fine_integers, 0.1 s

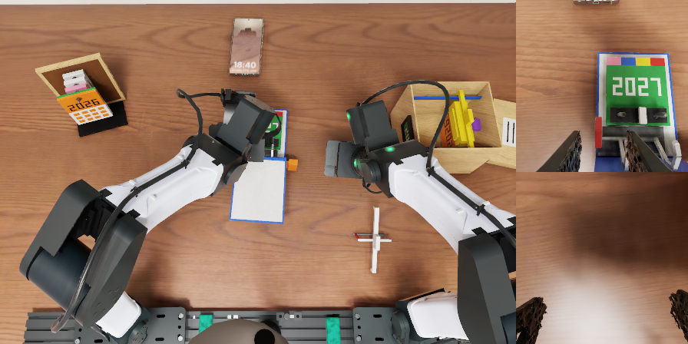R 322 -179 66, 39 -1 -92, -7 -100 -2, 93. L 365 54 97, 60 -5 -80, -7 -100 2, 30. Camera 3 20 883, 34 0 -94, 0 -100 0
32174,-17911,6565,-30730,1182,-6284,9274,36489,5430,9717,29418,-913,9868,2978

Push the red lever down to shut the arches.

32164,-17909,6568,-30735,1179,-6275,9256,37195,5404,7721,29612,-1061,9725,3034
